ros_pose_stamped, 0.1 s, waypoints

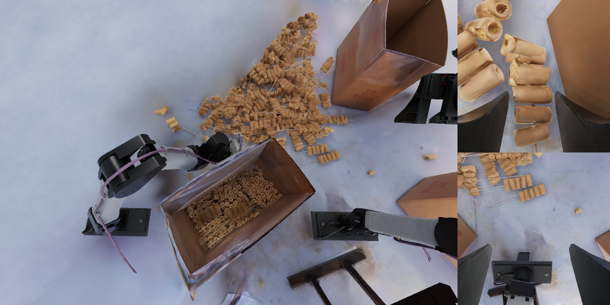R 274 -457 416, 46 2 -89, 0 -100 -2, 87. L 245 -13 26, 10 -74 -67, -93 -31 20, 51. Camera 53 6 830, 28 1 -96, 2 -100 -1
right_pose: {position: {x: 0.2740, y: -0.4572, z: 0.4161}, orientation: {x: -0.972, y: 0.003, z: -0.236, w: 0.011}}
right_gripper: {position: 0.0869}
left_pose: {position: {x: 0.2454, y: -0.0126, z: 0.0255}, orientation: {x: 0.764, y: -0.500, z: 0.267, w: 0.308}}
left_gripper: {position: 0.0509}

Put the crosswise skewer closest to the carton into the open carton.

right_pose: {position: {x: 0.2739, y: -0.4571, z: 0.4162}, orientation: {x: -0.972, y: 0.003, z: -0.236, w: 0.011}}
right_gripper: {position: 0.0870}
left_pose: {position: {x: 0.2454, y: -0.0126, z: 0.0255}, orientation: {x: 0.763, y: -0.500, z: 0.270, w: 0.309}}
left_gripper: {position: 0.0389}
